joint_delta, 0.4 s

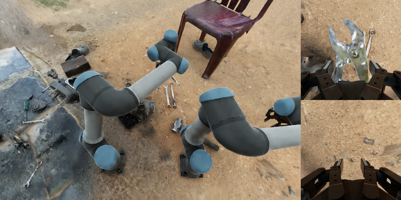R joints -258 -91 105 -103 -90 -23, 231 -691 262, -1 0 -100, -82 -57 0, 36. L joints -221 -69 75 -97 -90 -56, 578 -58 282, 1 0 -100, 27 -96 0, 69. Camera -122 32 1072, 50 0 -87, 4 -100 2

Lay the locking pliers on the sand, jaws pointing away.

R500500500500500500501 L430636359506499491460
